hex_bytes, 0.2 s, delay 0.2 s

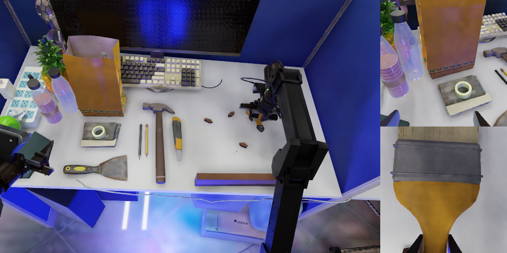R 328 772 505, 2 100 8, 100 -2 -9, 20. L -326 645 314, 27 34 90, 96 0 -28, 61. Camera 846, 9 86 51, 99 -10 0

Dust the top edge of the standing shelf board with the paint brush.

77F7487D17E37B89E0FFF8008008008008008004E0
